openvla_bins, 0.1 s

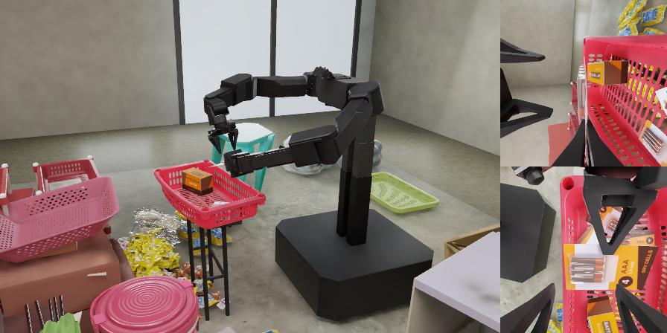R -95 -71 1832, 23 97 9, -85 24 -46, 64. L -94 -11 1795, -47 1 88, 21 97 11, 1. Camera 797, 0 -94 -34

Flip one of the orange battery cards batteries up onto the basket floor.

129 132 129 128 129 127 163 128 128 128 128 128 128 0
